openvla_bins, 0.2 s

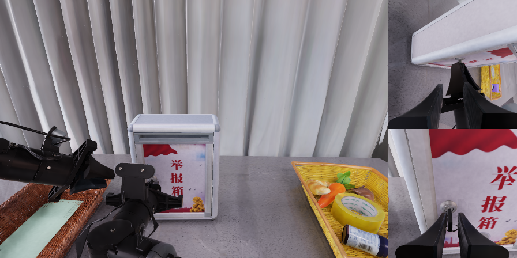R -100 140 515, 5 -13 99, 100 2 -5, 13. L -190 106 455, 67 33 67, 64 -71 -30, 25. Camera 461, 0 -92 -38

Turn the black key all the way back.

128 128 128 128 116 153 0 128 129 128 128 127 129 64
